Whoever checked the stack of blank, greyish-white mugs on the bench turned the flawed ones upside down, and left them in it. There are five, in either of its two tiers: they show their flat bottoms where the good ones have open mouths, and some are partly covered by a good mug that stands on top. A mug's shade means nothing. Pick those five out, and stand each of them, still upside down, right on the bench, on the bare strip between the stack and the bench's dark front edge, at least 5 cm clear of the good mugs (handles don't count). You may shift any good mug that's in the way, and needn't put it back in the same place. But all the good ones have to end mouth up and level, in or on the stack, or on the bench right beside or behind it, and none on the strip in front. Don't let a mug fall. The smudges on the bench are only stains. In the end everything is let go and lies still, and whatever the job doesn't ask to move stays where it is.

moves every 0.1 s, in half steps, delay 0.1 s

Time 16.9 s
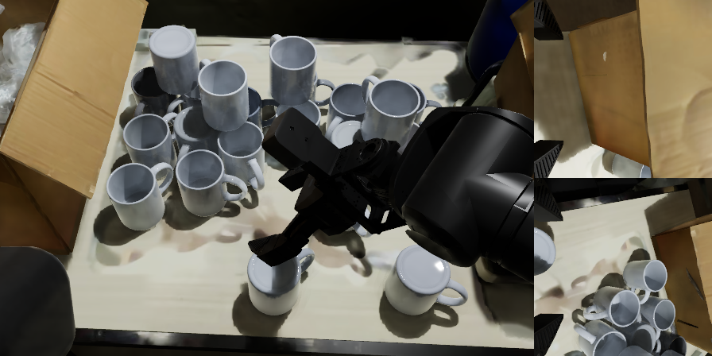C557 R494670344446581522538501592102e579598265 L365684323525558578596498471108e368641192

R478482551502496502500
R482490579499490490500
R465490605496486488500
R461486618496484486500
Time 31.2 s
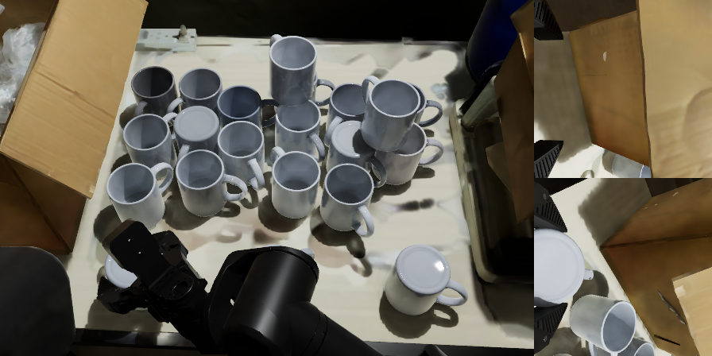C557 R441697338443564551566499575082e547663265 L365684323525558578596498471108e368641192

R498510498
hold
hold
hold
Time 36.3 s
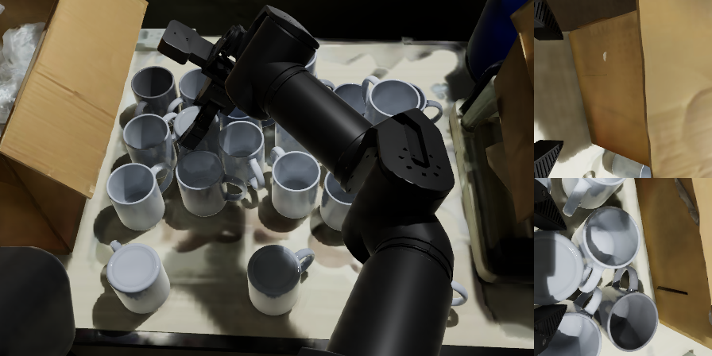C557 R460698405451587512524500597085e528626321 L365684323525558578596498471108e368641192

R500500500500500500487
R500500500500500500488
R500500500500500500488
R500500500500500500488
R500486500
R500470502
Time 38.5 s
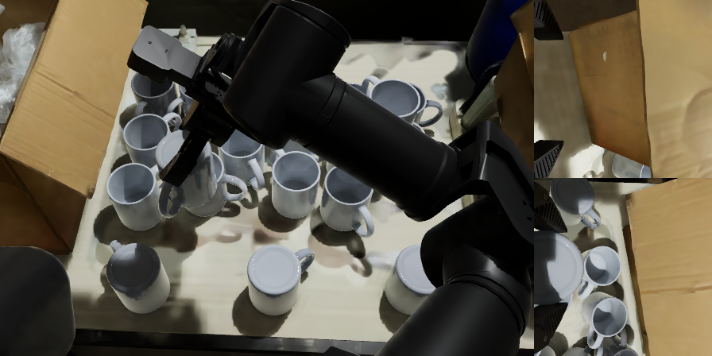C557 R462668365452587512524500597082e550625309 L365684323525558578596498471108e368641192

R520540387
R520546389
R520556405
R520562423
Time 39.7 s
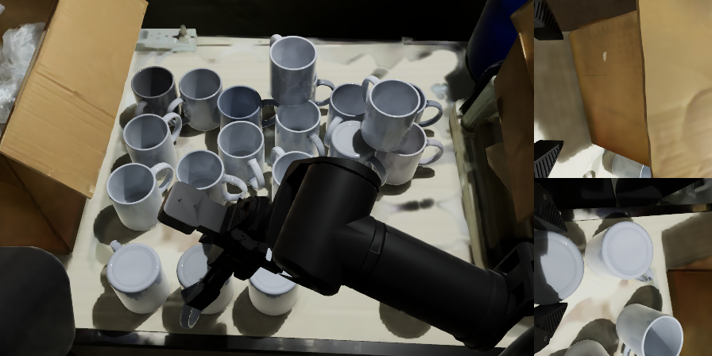C557 R468698335451587512524500597082e565637283 L365684323525558578596498471108e368641192

hold
hold
R500498498500500500520
R500498500500500500520
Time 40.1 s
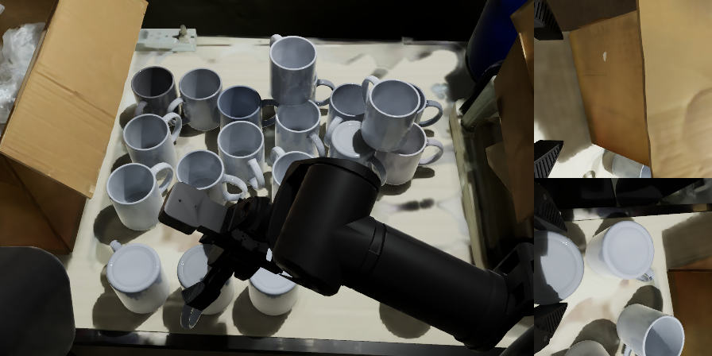C557 R468698335451587512524500597083e565637283 L365684323525558578596498471108e368641192

R508484497500500500518
R516474496500500500508
R535444491
R549420488
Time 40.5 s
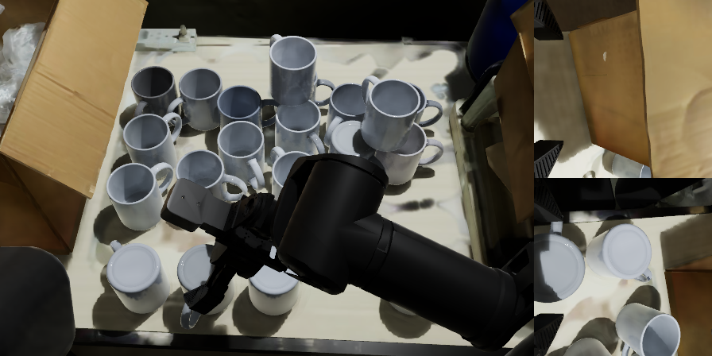C557 R469694334451586511524501597102e567634282 L365684323525558578596498471108e368641192

R561398492
R564390494
R568404509
R569420519503502496500
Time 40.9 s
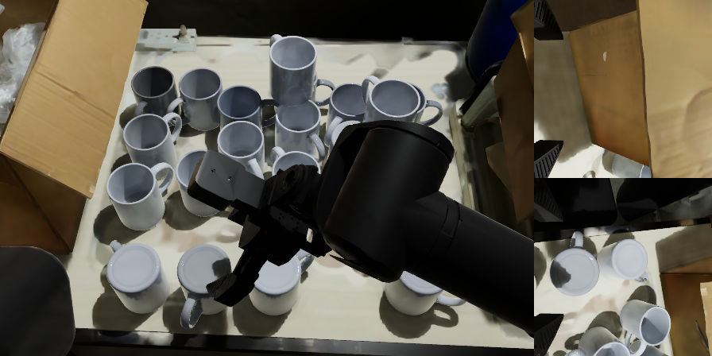C557 R480675331451586511523501597102e574621277 L365684323525558578596498471108e368641192

R580446542501502494500
R587462565501502494500
R593486583499504492500
R592500591497504492500
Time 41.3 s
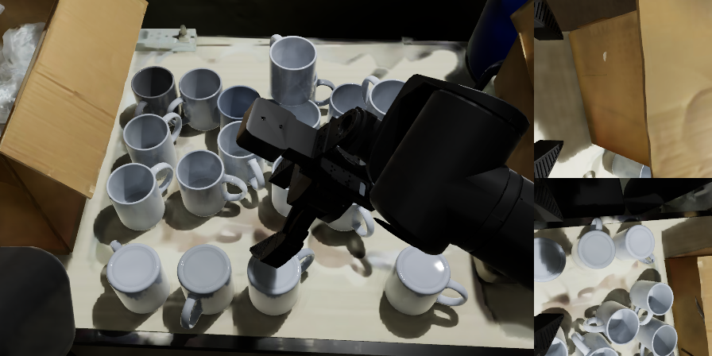C557 R496664341454588511523500597102e578609272 L365684323525558578596498471108e368641192

R587508594497504494500
R587508594497504494500
R587508594497504492500
R585508598497504492500
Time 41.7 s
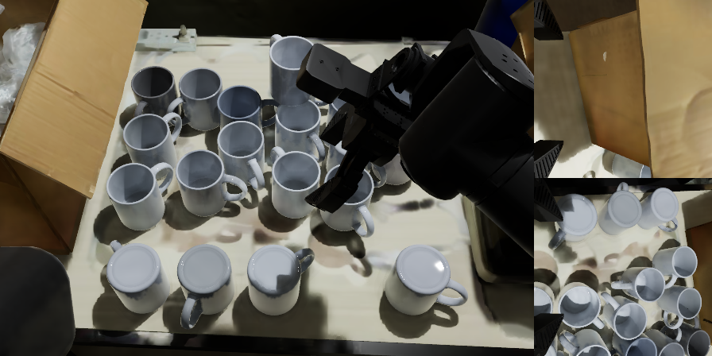C557 R515665359460591511525500597102e576613277 L365684323525558578596498471108e368641192

R583508598497502494500
R585506598498502496500
R585506596499504496500
R585504596499504494500
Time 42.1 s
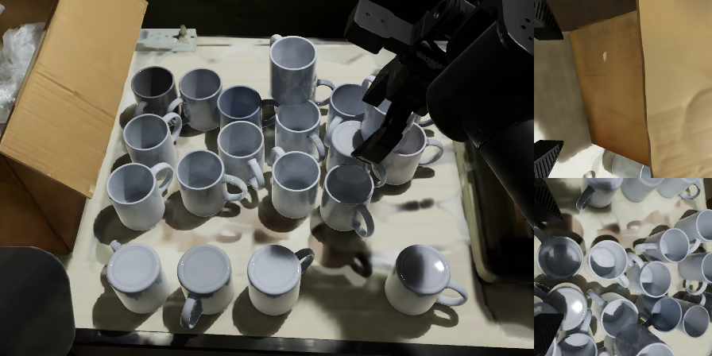C557 R533667379464593510525500597102e570617288 L365684323525558578596498471108e368641192

R573504583
R560502571
R543500549498502500500
R529498535
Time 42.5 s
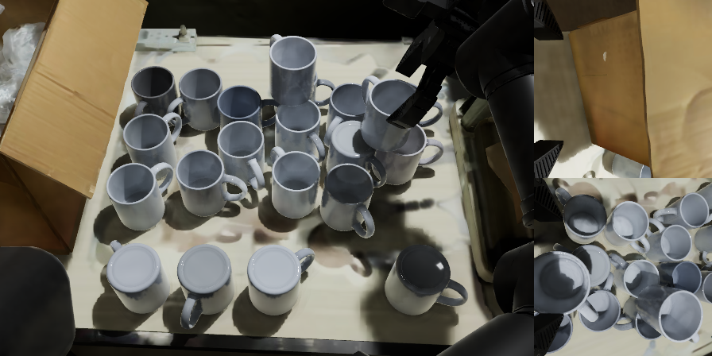C557 R547668394467594509526500597102e563617300 L365684323525558578596498471108e368641192

R510498519
R503498508
hold
hold
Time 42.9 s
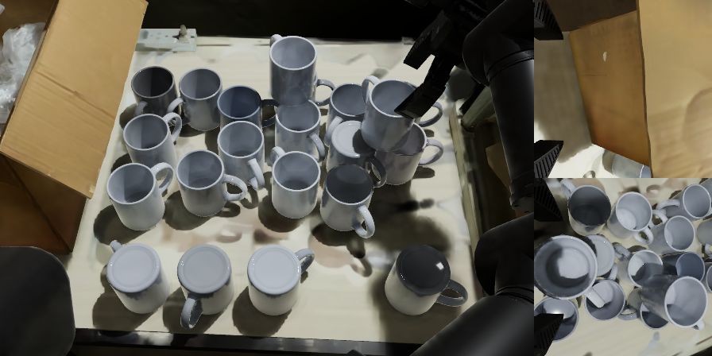C557 R550668397467594509527500596102e559616304 L365684323525558578596498471108e368641192

hold
hold
R490518501
R482538504
R480550503
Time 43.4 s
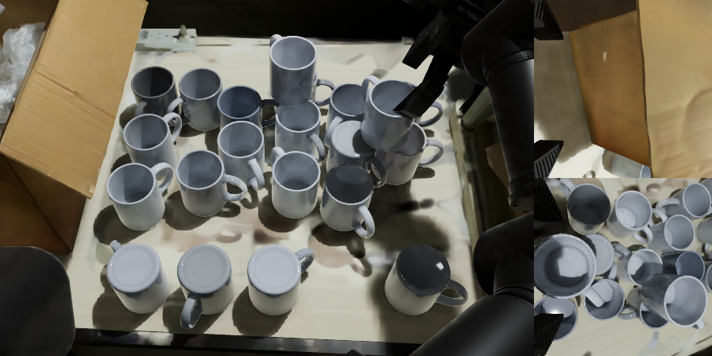C557 R549670398467594509527500596102e559617304 L365684323525558578596498471108e368641192

R484548500
R492528499
R496512499
hold
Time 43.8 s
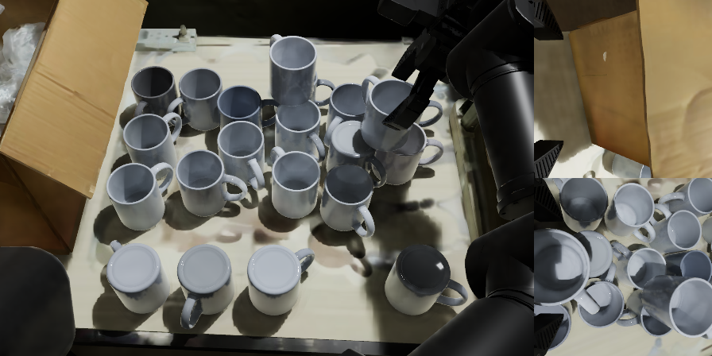C557 R547676398467594509527500596102e558619304 L365684323525558578596498471108e368641192

hold
R498502500500500500468
R500502500500500500468
R500502500500500500473
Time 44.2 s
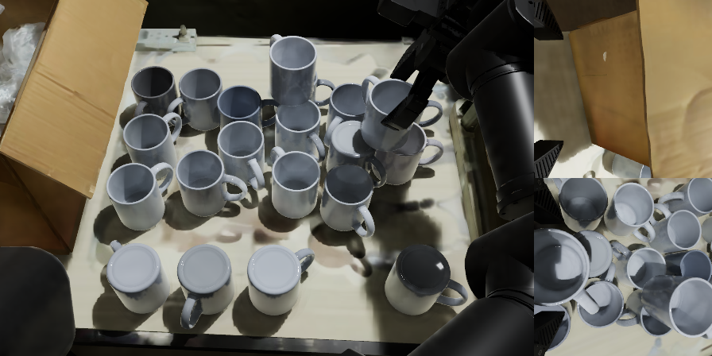C557 R546677398467594509527500596090e558619304 L365684323525558578596498471108e368641192

R500502500500500498487
R500502500500500498488
R500502500500500500488
R496488497
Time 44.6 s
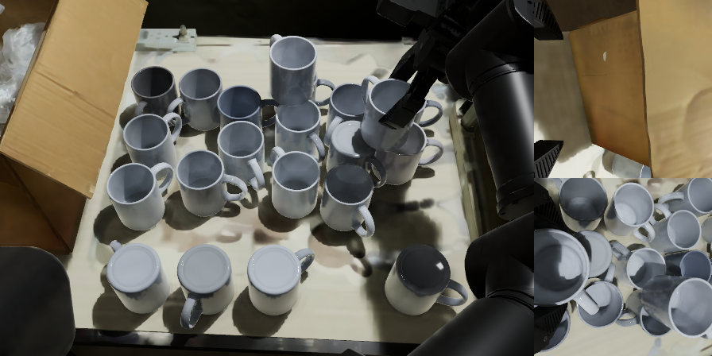C557 R546677398467594509526500596083e558619304 L365684323525558578596498471108e368641192

R491476495
R462470487
R437468482
R404476472
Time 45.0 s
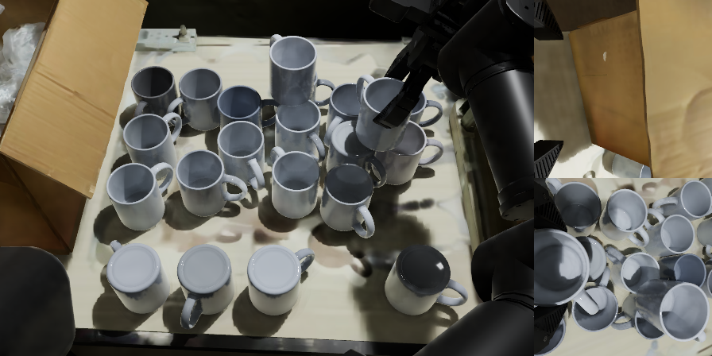C557 R541673396467594508527501596083e559619303 L365684323525558578596498471108e368641192

R387482466
R377490465
R373494470
R376506478
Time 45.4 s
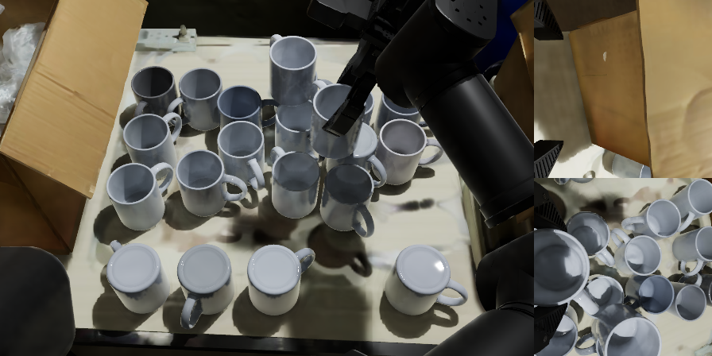C557 R520671390467594509528501596083e560621302 L365684323525558578596498471108e368641192

R383516487
R411518495
R431518499
R462514503
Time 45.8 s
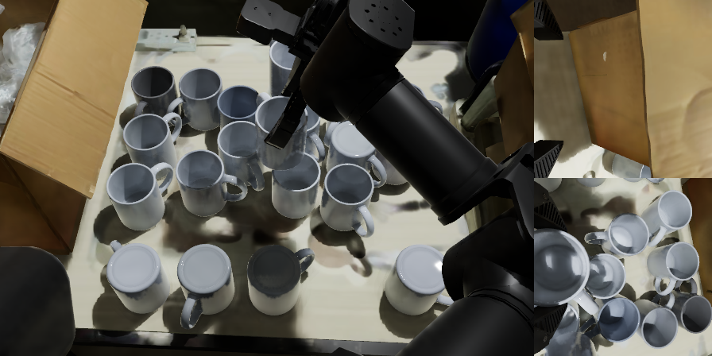C557 R499675387467594508527501596083e554625306 L365684323525558578596498471108e368641192

R480512503
R494504503
hold
hold
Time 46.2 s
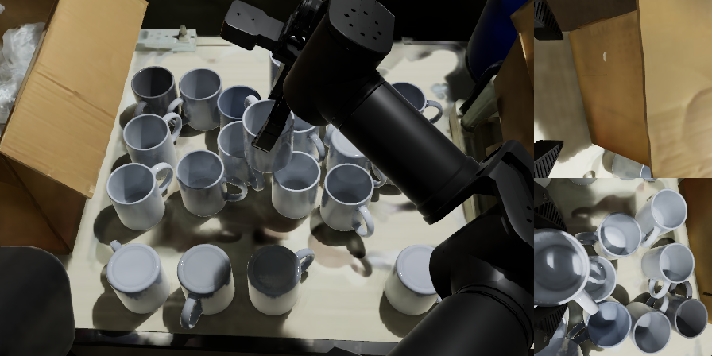C557 R495676388467594509526501597083e551626308 L365684323525558578596498471108e368641192

hold
R500500500500502500520
R500498500500500500520
R500484500500500500517
R500470502502500500508
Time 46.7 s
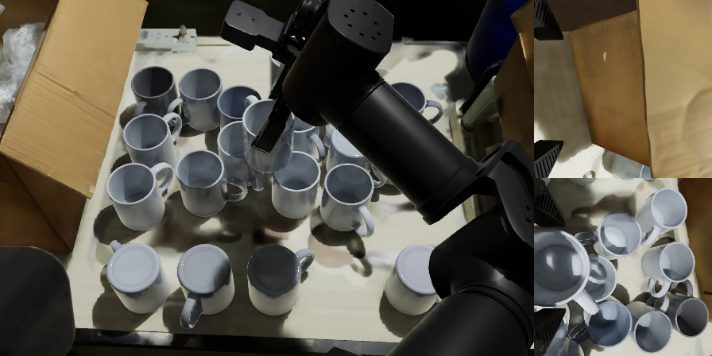C557 R495676387467594509527501596097e551626308 L365684323525558578596498471108e368641192

R508448503502504498500
R518436500499508496500
R543444503499516494500
R565460504499520494500
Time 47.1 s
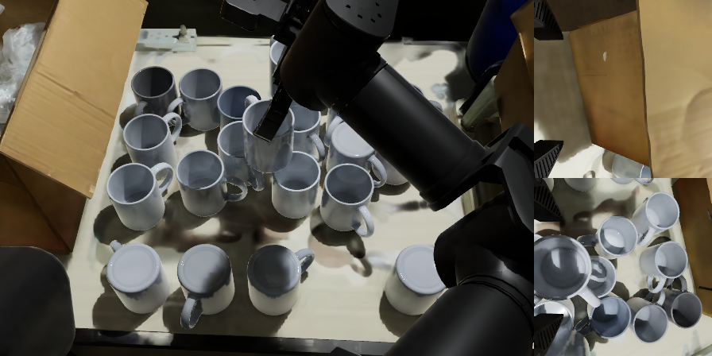C557 R497667387469594510531501595102e552622309 L365684323525558578596498471108e368641192

R583492505497526492500
R590514509497530490500
R587548515495534491500
R583568522495538491500
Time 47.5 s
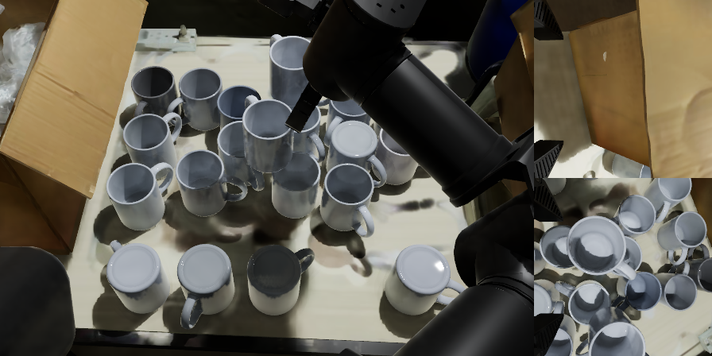C557 R513667389476596513549500587102e555619308 L365684323525558578596498471108e368641192

R574584523491538491500
R560586525491536493500
R549578522493528495500
R540568517494520497500
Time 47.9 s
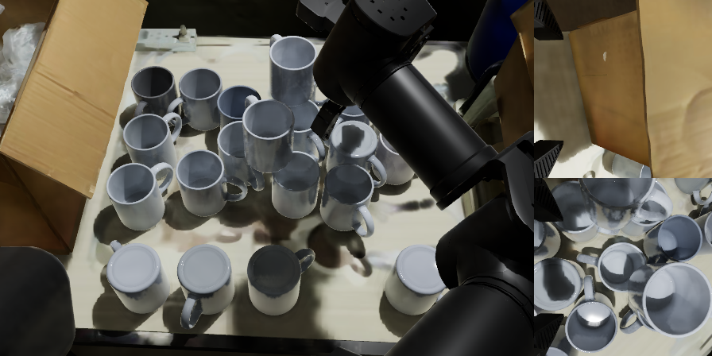C557 R527682395486598514569500572102e551623309 L365684323525558578596498471108e368641192

R530546512496512499500
R519530510498506498500
R509514505
R502504502
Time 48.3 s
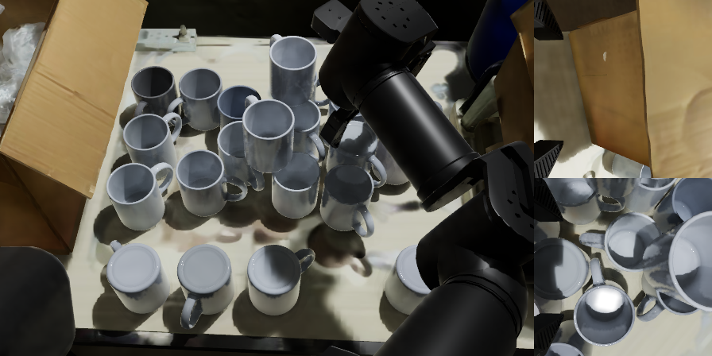C557 R533691397489599513575500566102e548626311 L365684323525558578596498471108e368641192

hold
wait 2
R500518502500500502490
R500536502500500502490
R498550496498500500491
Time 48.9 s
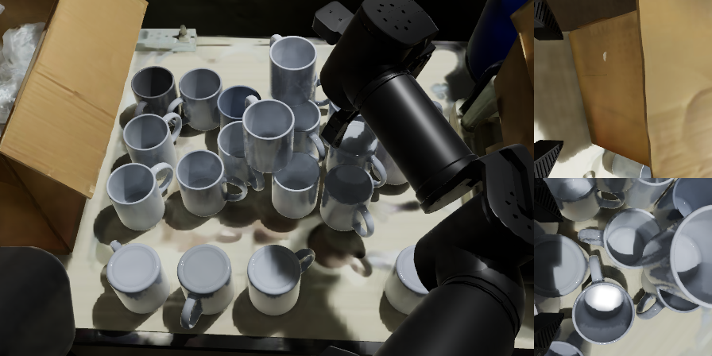C557 R534693398489598513575500566098e548627310 L365684323525558578596498471108e368641192

R496548497
R498528496
R499510496
hold
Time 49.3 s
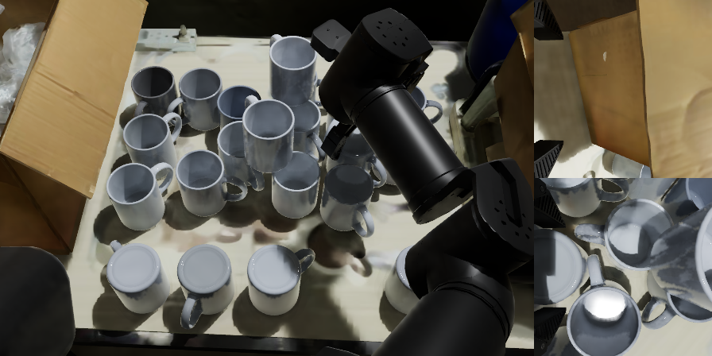C557 R533700397489599513575500566091e546630310 L365684323525558578596498471108e368641192

hold
R498500500500500502478
R498500500500500502478
R500500500500500500482
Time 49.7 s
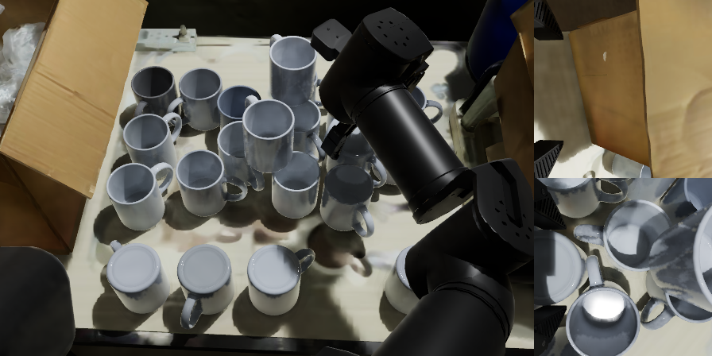C557 R533700397488598513575500567084e546630310 L365684323525558578596498471108e368641192

R502502498500500500490
R502502498500500500490
R502502498500500500490
R502486498
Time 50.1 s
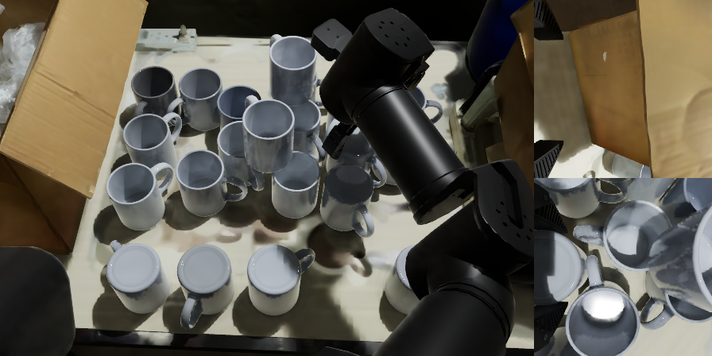C557 R533700397488598513575500567081e546630310 L365684323525558578596498471108e368641192

R502470498
R500444500
R500424502
R502416502
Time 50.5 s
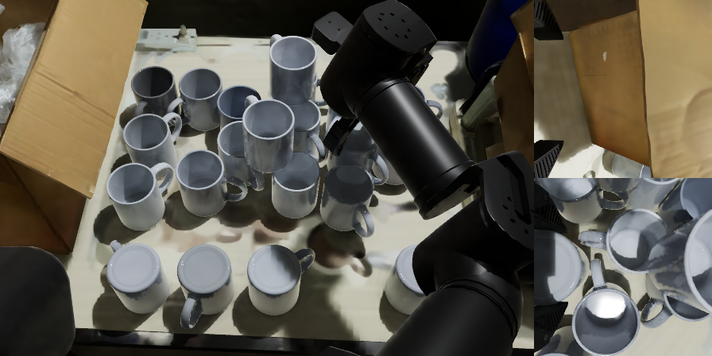C557 R533694396488599512575501566081e548627310 L365684323525558578596498471108e368641192

R502416502502498498490
R502418498
R503418496504496499490
R504426471504490499490
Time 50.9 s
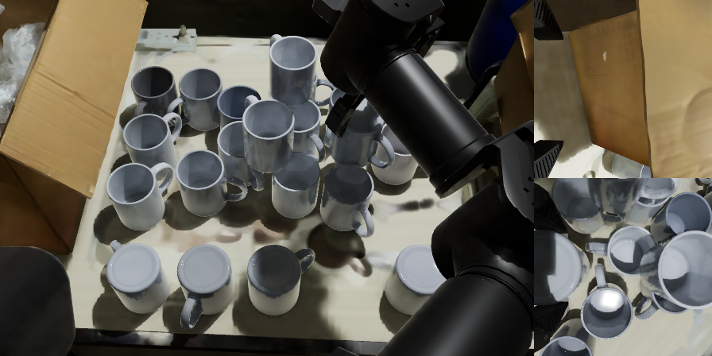C557 R532679395488599512574501568081e552619310 L365684323525558578596498471108e368641192

R503438447502484500490
R501458415500478498490
R503468395502476498490
R499486381500482500490
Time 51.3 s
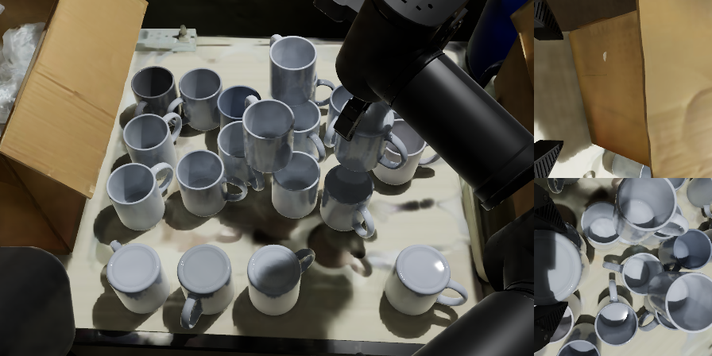C557 R532669382487598511565500576081e561614302 L365684323525558578596498471108e368641192

R494498378500490500490
R489516382500496502490
R489514431502504500490
R489518431499510496490e526416464
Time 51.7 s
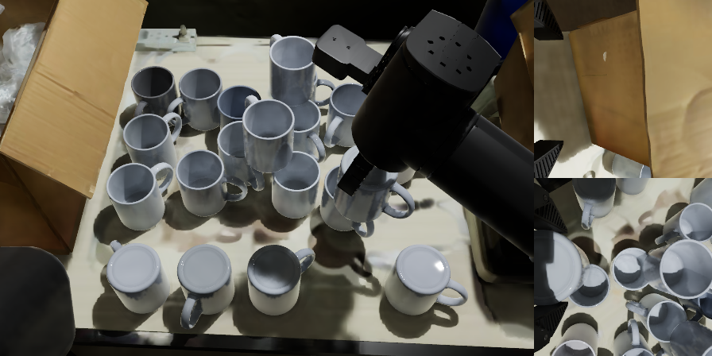C557 R530670359484598509559502581081e572612287 L365684323525558578596498471108e368641192

R481522418503520496490e522424465
R473538386504528498490e526450448
R465562371502534498490e526472438
R461578366500536500490e525486430
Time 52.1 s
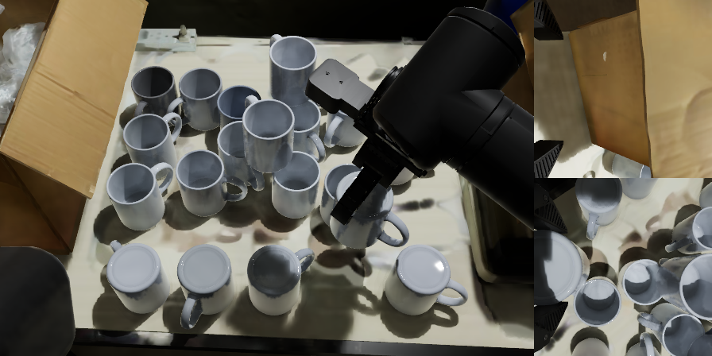C557 R529676351487598511564500577081e575606282 L365684323525558578596498471108e368641192

R467594385498532500490e522498439
R478606408496528501490e516508450
R492602435494520501490e510514468
R501580464494506499490
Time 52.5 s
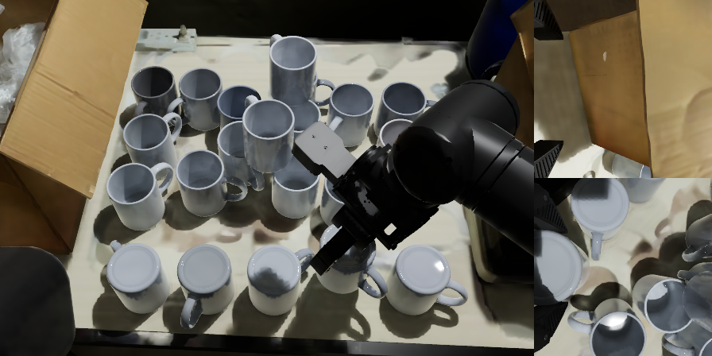C557 R524691338488598514574499567081e578606275 L365684323525558578596498471108e368641192

R501542496
R497526494
R498512498
R498504500
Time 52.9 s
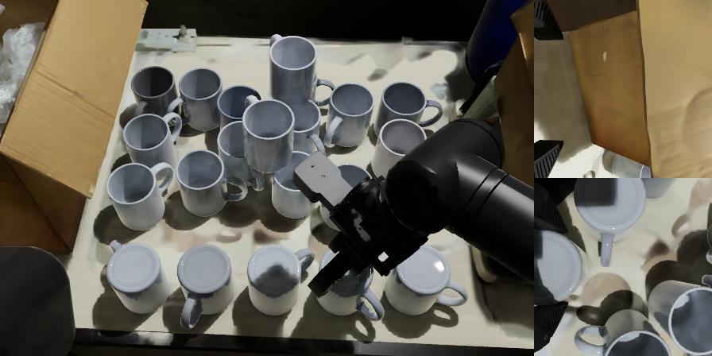C557 R524700335489599513575499566081e578608274 L365684323525558578596498471108e368641192

hold
hold
R500502500500500502522
R500500500500500502522
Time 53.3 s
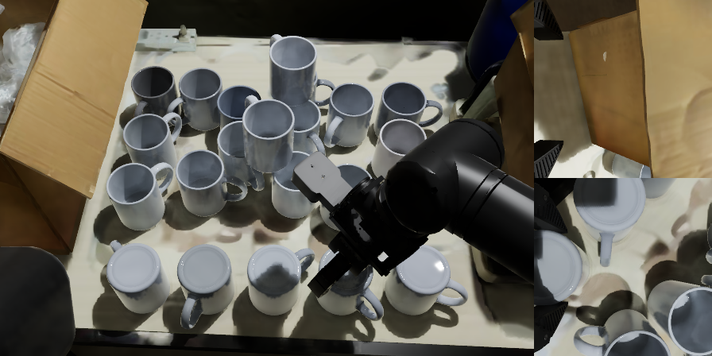C557 R524700336489598513575500566081e578608274 L365684323525558578596498471108e368641192

R501488496498500500518
R501474496498500500508
R504442501
R506420501
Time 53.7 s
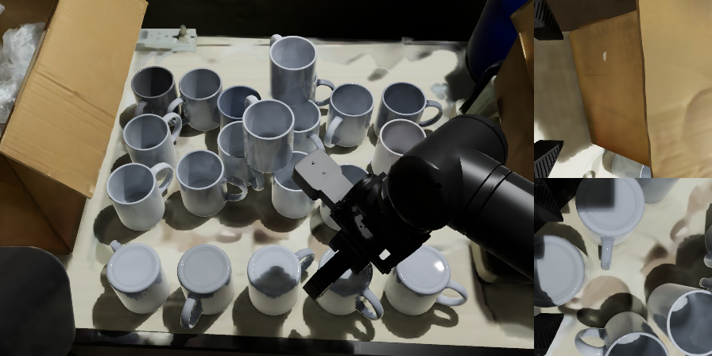C557 R524697334488599512575502566102e578607273 L365684323525558578596498471108e368641192

R508414503
R508420503
R508440503
R507458505
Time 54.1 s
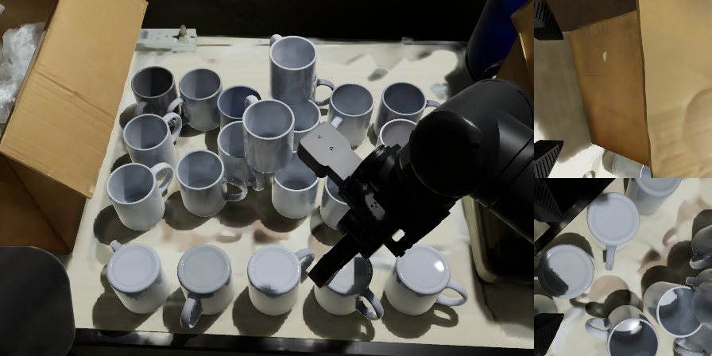C557 R524682333488599512575501566102e578603273 L365684323525558578596498471108e368641192

R504478501
R502490502
hold
hold
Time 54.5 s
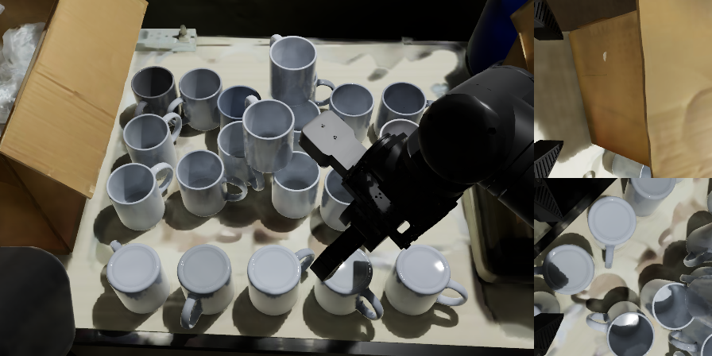C557 R525678334488598513575501566102e578603273 L365684323525558578596498471108e368641192

hold
hold
hold
hold
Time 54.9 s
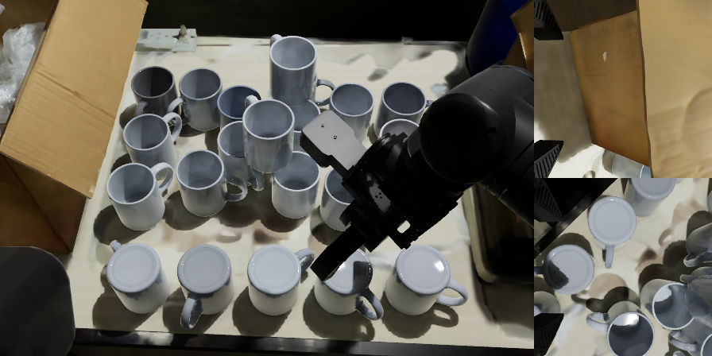C557 R525678334488598513575501566102e578603273 L365684323525558578596498471108e368641192

hold
hold
hold
hold
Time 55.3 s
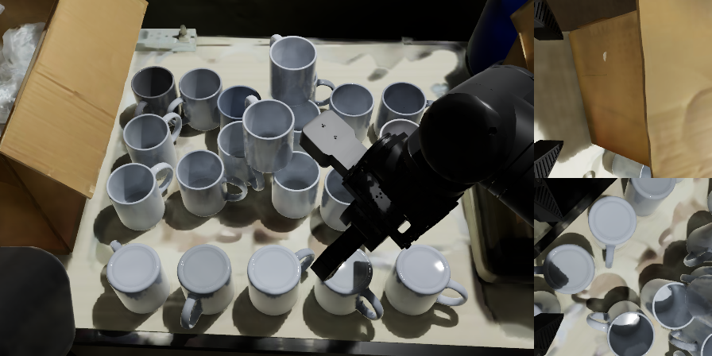C557 R525678334488598513575501566102e578602272 L365684323525558578596498471108e368641192

hold
hold
hold
hold
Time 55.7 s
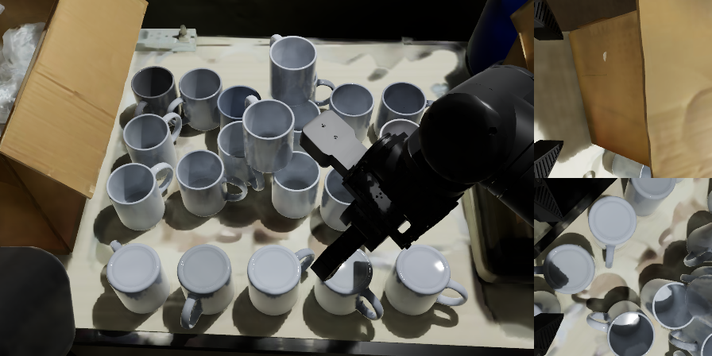C557 R525678334488598513575501566102e578602272 L365684323525558578596498471108e368641192

done
